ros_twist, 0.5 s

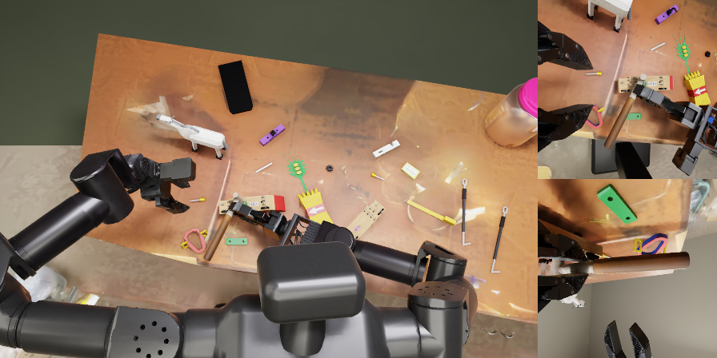R 349 142 69, 44 86 -24, 15 19 97, 19. L 352 270 180, 2 -34 -94, -100 -3 -1, 54. Camera 13 58 1315, 32 -1 -95, -1 -100 1

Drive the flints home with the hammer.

right_twist: {linear: {x: -0.004, y: -0.001, z: 0.028}, angular: {x: 0.01, y: -0.01, z: 0.00}}
right_gripper: {position: 0.000}
left_twist: {linear: {x: 0.000, y: 0.000, z: 0.000}, angular: {x: 0.00, y: 0.00, z: 0.00}}
left_gripper: {position: 0.055}
